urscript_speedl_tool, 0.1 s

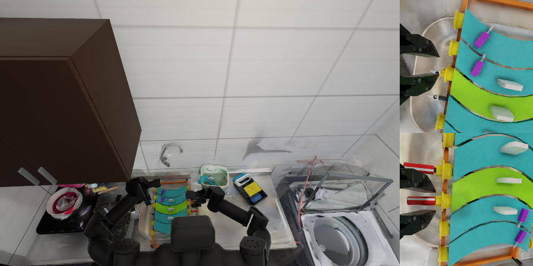R -18 1306 555, -41 91 12, -10 -17 98, 34. L -327 1278 545, 13 99 -8, 25 -11 -96, 32. Camera 1352, 2 72 70, 100 -3 0

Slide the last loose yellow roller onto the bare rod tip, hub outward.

speedl(in_tool([0.009, -0.024, -0.147, 0.07, 0.15, 0.02]), a=5) # right
rq_move(169) # right
speedl(in_tool([-0.046, -0.077, -0.020, 0.24, 0.42, -0.86]), a=5) # left
rq_move(175) # left
